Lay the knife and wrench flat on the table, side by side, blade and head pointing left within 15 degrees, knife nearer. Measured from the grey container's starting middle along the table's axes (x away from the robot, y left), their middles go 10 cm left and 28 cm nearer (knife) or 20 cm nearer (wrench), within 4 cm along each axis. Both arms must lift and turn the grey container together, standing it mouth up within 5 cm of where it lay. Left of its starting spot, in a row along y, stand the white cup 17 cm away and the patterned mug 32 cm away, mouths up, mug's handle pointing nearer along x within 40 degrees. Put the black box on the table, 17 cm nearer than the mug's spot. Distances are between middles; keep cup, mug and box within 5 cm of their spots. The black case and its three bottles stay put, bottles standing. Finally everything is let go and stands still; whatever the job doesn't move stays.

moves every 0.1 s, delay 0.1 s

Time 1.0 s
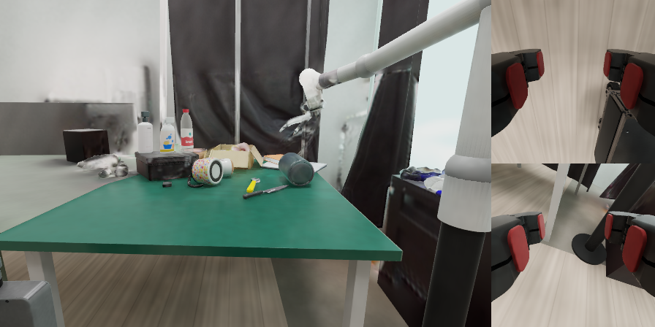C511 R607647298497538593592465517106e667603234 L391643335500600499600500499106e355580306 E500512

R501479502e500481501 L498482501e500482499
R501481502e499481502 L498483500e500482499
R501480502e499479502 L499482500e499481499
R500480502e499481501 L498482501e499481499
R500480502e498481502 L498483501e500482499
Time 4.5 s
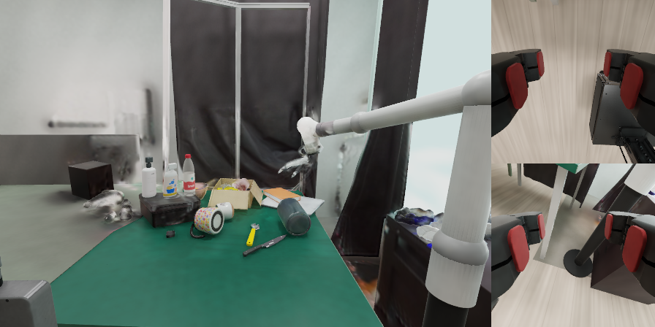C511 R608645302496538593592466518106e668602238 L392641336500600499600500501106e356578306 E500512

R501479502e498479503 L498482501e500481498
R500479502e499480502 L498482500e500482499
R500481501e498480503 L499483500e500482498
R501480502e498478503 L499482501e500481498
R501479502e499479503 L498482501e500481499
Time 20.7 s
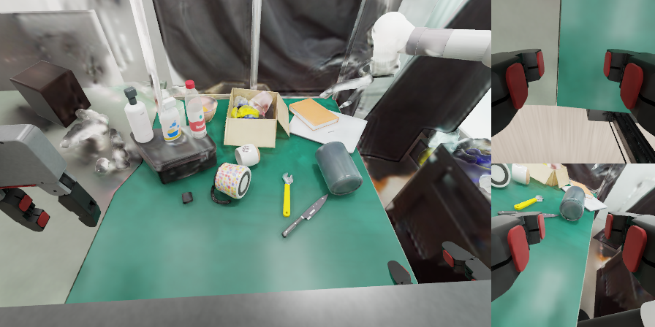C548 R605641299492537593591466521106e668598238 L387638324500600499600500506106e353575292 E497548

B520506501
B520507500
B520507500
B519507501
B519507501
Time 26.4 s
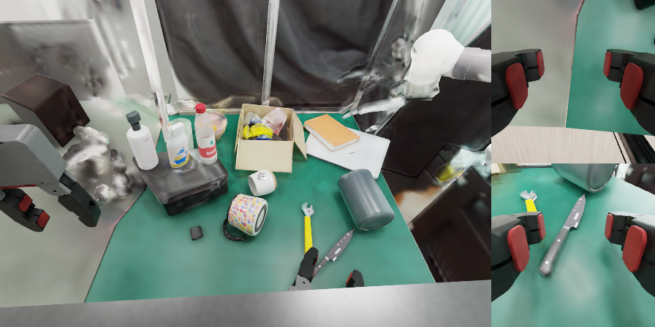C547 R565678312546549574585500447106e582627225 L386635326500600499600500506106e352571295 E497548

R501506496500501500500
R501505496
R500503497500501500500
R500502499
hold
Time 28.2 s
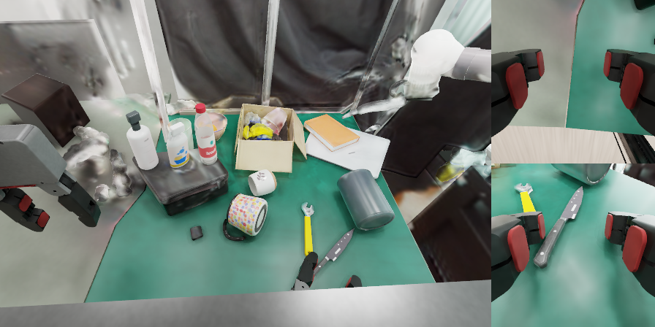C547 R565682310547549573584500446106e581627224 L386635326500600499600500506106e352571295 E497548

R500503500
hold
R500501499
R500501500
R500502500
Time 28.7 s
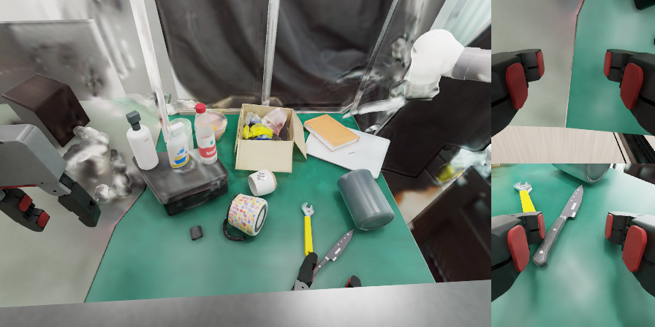C547 R566683310547549573584501446106e581627224 L386635326500600499600500506106e352571295 E497548

R500500500
hold
hold
hold
R495500503500500500460
R490500506500500500460
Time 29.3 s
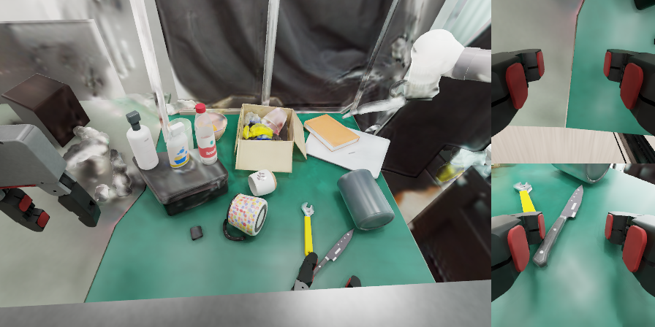C547 R565683310547549573584501446076e581627225 L386635326500600499600500506106e352571295 E497548

R487500507500500500460
R500500500 B500500500
R500500500500500500540 B500500500
R500501501500500499540
R497499503500500500525
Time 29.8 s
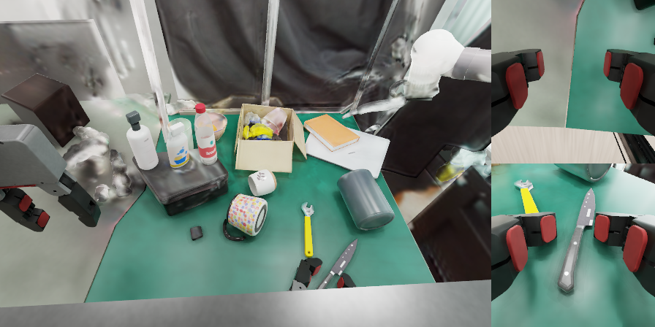C547 R564684310547549573584500446048e579627225 L386635326500600499600500505106e352571295 E497548

R500497500500500500518
R500496498500500500509
R500498499
R500499500500500500460
R500498500500500500460
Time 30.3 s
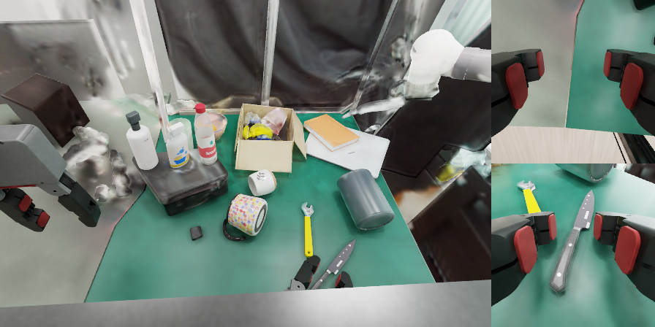C547 R563683310547549573584500446047e579626225 L386635326500600499600500505106e352571295 E497548

R500498500500500500486
R500498500500500500469
R500499500500500500495
hold
hold
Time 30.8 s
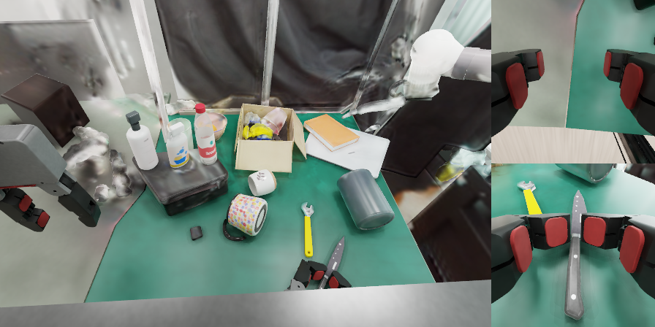C547 R563683310547549573584500446002e579626225 L386635326500600499600500505106e352571295 E497548

hold
hold
R500493502
R500486505
R502483511502494501499
R504483518505489502499
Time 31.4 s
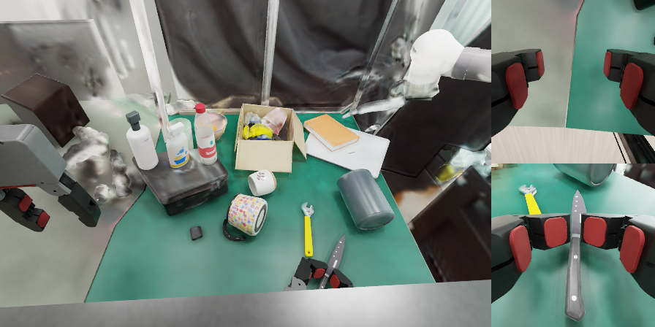C547 R563679312546549574585500447002e582627226 L386635326500600499600500505106e352571295 E497548

R505487518506483503499
R504491517507480503499
R506494514508478502499
R506495513508478502499
R506496511508479501499
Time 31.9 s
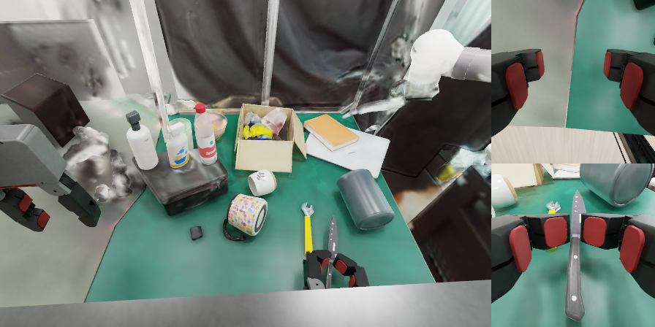C547 R565674320516541590597510478002e614629233 L386635326500600499600500505106e352571295 E497548

R507496511508478501499
R507497509508476500499
R508497509509476499499
R509497508509476499499
R510497506508476498499
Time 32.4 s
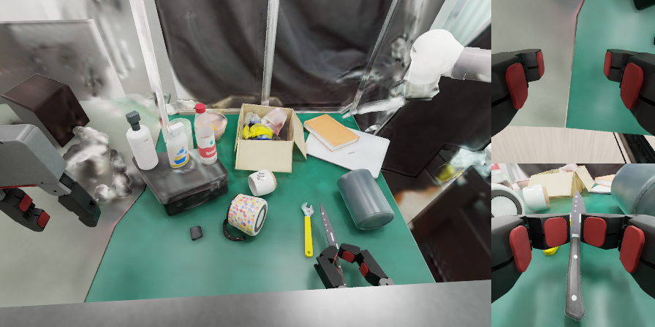C547 R568672325476527593597512521002e649614250 L386635326500600499600500505106e352571295 E497548

R510498504508475497499
R510498503509475497499
R510499500508476495499
R511499498507476494499
R512499496506476494499
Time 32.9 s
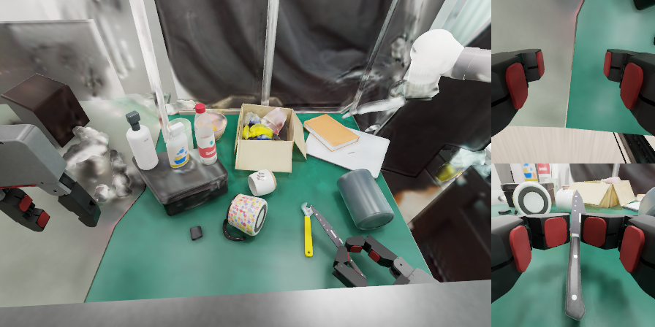C547 R573672326438517577578501563002e663593265 L386635326500600499600500505106e352571295 E497548

R513500494505476493499
R513500488504476491499
R514500486503476490499
R516501480500476490499
R518502477498477489499
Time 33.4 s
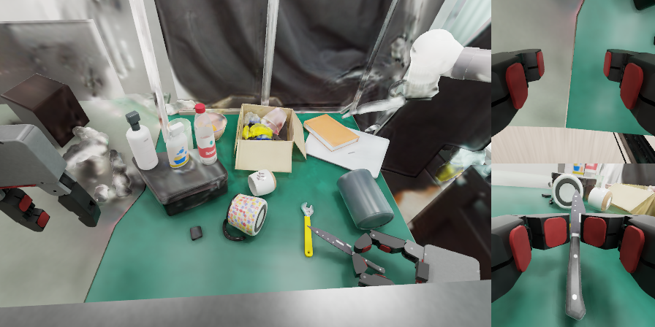C547 R580672320414524544543488590002e667578276 L386635326500600499600500506106e352571295 E497548

R519504469495478488499
R520505464492479487499
R520509460490483489499
R519512459490486490499
R514516466493492494499
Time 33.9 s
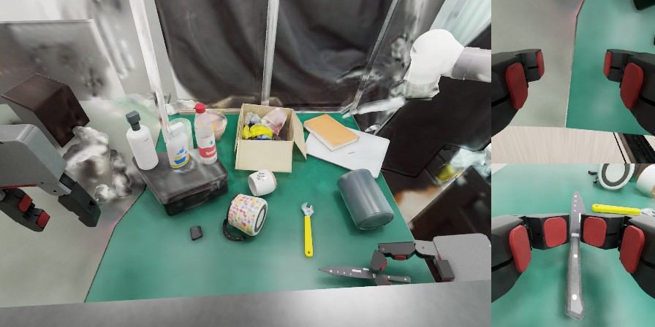C547 R590676302411545507506496600002e666563284 L386635326500600499600500506106e352571295 E497548

R509517477497496497499
R504514487
R501510495
R500505499
hold
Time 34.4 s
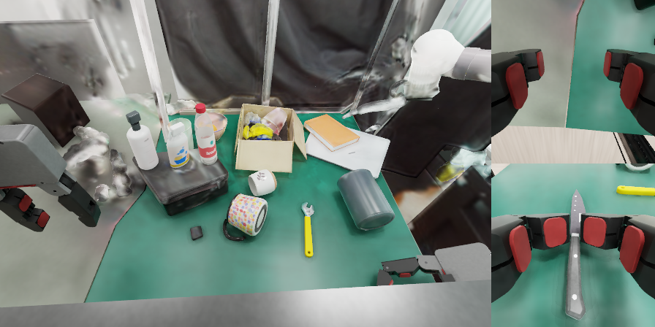C547 R594683293413549500500501600002e665565286 L386635326500600499600500506106e352571295 E497548

hold
hold
R500499500500500501540
R500499500500500500540
R500499500500500500540
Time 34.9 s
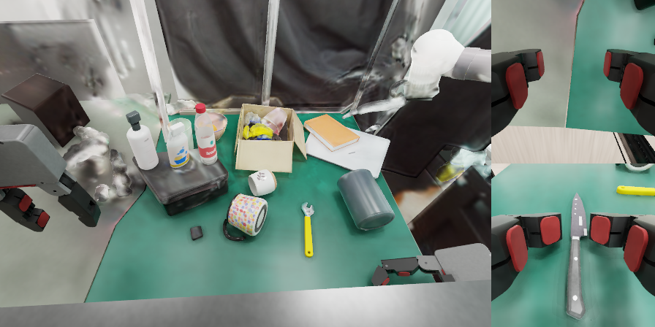C547 R594683293413549500500501600029e665565286 L386635326500600499600500506106e352571295 E497548

R500498501500500500540
R500496500500500500540
R500494500500500500532
R501493500500500500517
R501493500500500500505
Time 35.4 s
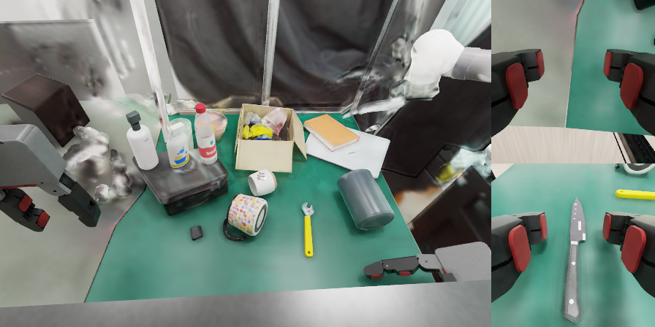C547 R593681293413548500500500600104e666563285 L386635326500600499600500506106e352571295 E497548

R498486503501502500500
R496480506502504501500
R486480522507513502500
R477482534511521503500
R474485541511525504500
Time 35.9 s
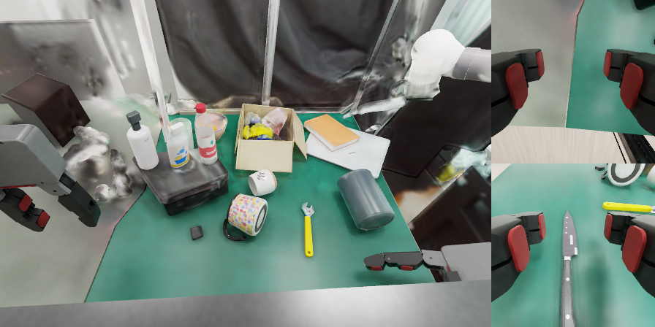C547 R589673298412546514513494599106e669556279 L386635326500600499600500506106e352571295 E497548

R474489541510526506500
R477492537507525506500
R480495532505523505500
R480497530503522506500
R480497529502523506500
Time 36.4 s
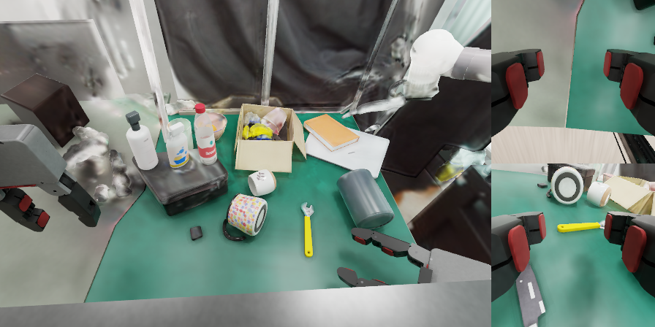C547 R575667319425533557554482582106e673565268 L386635326500600499600500505106e352571295 E497548

R479497529500525507500
R479499529498525507500
R480501527496526507500
R481501526495526507500
R483503523492526506500
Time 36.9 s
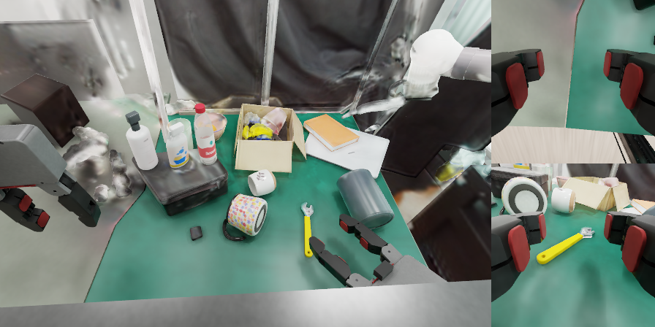C547 R564666334454526585586491550106e662594264 L386635326500600499600500505106e352571295 E497548

R484504521491526505500
R486508517489526503500
R487510515488525503500
R490514511488521502500
R493517509489518500500
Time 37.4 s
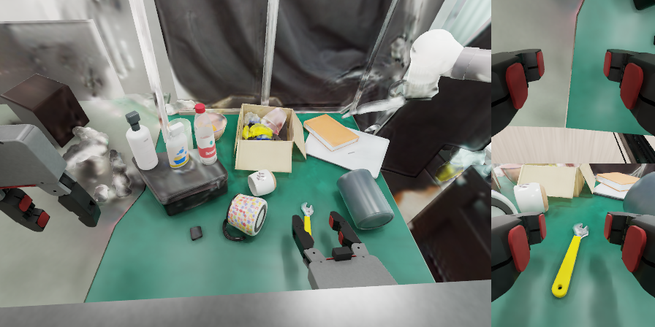C547 R556669345493540591600502507106e633623255 L386635326500600499600500505106e352571295 E497548

R497518507493511500500
R498516505496505500500
R501510502
R500502500
hold
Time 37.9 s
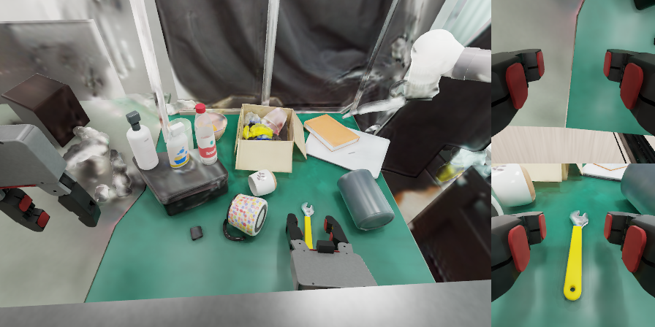C547 R554676347506549587600501493106e616630253 L386635326500600499600500505106e352571295 E497548

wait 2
R502504501
R502507501501501500500
R502511501
R503514501
R502514501500501500500
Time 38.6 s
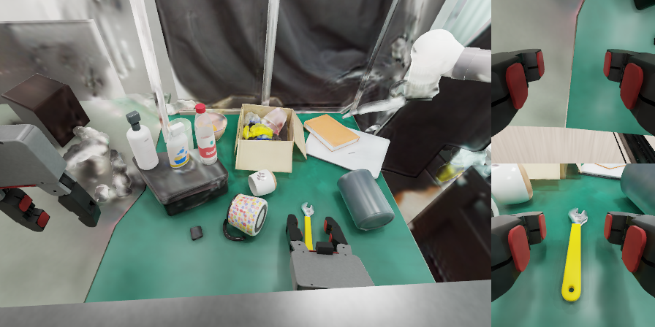C547 R555679348506548588600501492106e616630253 L386635326500600499600500505106e352571295 E497548

R502513501
R501509501
R501505500
R501502500
hold
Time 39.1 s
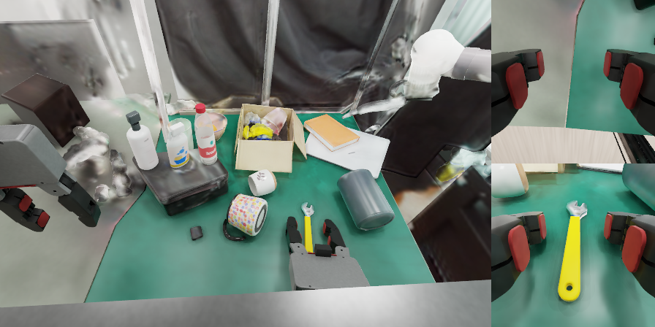C547 R556683348507547588600501491106e616630253 L386635326500600499600500505106e352571295 E497548

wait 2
R500501500500501500460
R500501500500501500460
R500500500500500500460
R500500500500500500460
R500500500500500500480
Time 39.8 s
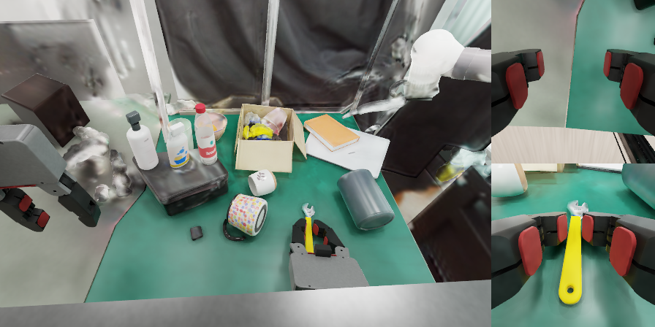C547 R556684348508548588600501491023e616630253 L386635326500600499600500505106e352571295 E497548

R500500500500500500482
hold
hold
hold
hold
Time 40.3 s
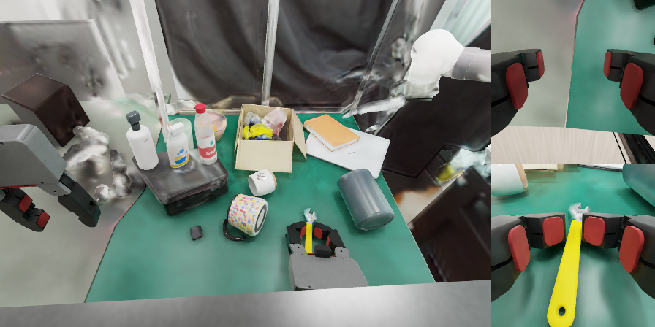C547 R556684348507548587600501491002e616630252 L386635326500600499600500505106e352571295 E497548

hold
R500493498
R501486496
R503479483503495502498
R505475471505489504498
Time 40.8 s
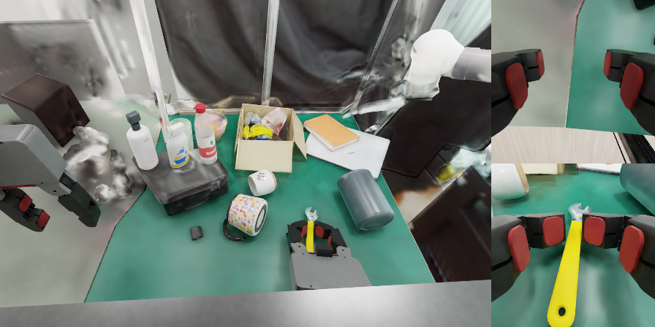C547 R556680346506547588600502492002e619628252 L386635326500600499600500506106e352571295 E497548

R508481467506484504498
R509485469508481504498
R510490471508480503498
R509491473508479502498
R509493475507478501498
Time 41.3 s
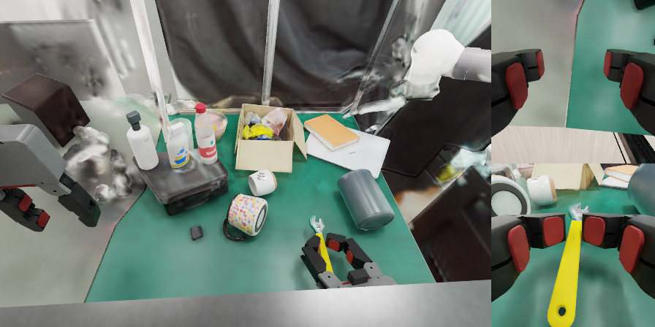C547 R560672330475535590597509524002e648614254 L386635326500600499600500505106e352571295 E497548

R509494476507478500498
R510495478507477499498
R511496479507476498498
R512498480506475496498
R512498482506474496498
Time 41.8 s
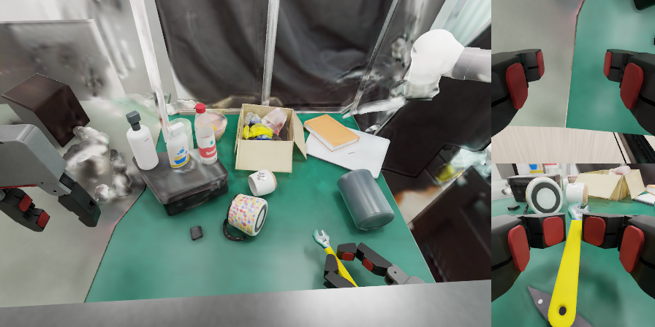C547 R565670318439526575578503562002e666590263 L386635326500600499600500505106e352571295 E497548

R512499486504475495498
R511499489503475494498
R512501492502477493498
R512502495501478493498
R511503497499478493498
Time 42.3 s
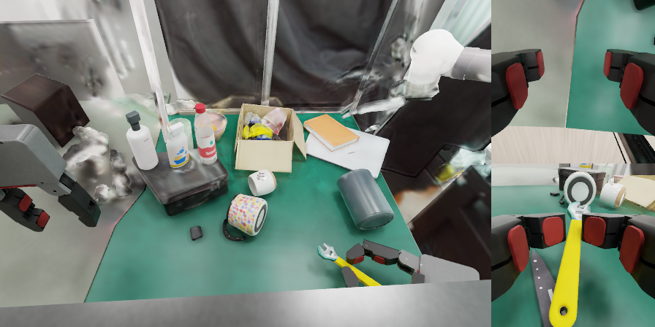C547 R571670311415530543544494590002e670570273 L386635326500600499600500506106e352571295 E497548

R511504499498477492498
R511506503497477491498
R511509505495477491498
R510512506495481493498
R508514506496485495498
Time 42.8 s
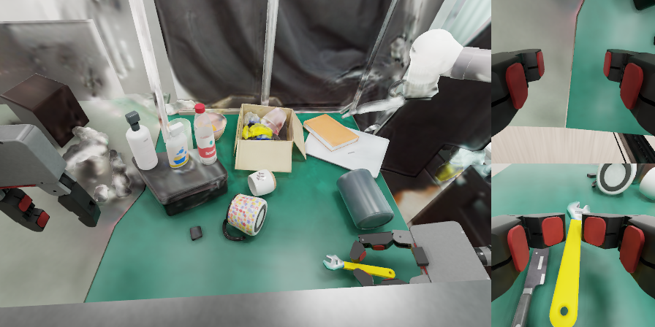C547 R578674312411544505504497600002e663561289 L386635326500600499600500506106e352571295 E497548

R505515504497492497498
R502516503498496499498
R501513502
R499509500
R499504499
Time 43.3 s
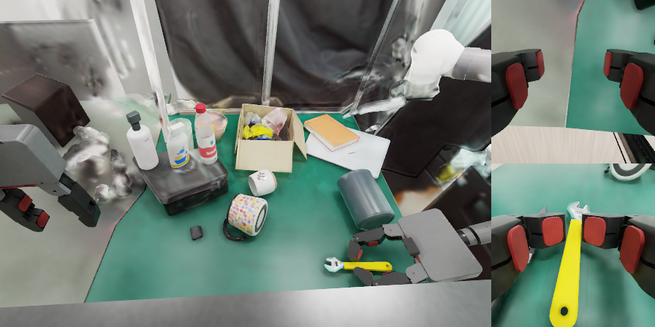C547 R580682314413548493492501600002e655568297 L386635326500600499600500506106e352571295 E497548

hold
hold
hold
hold
R500500501500500500540
R500500500500500500540
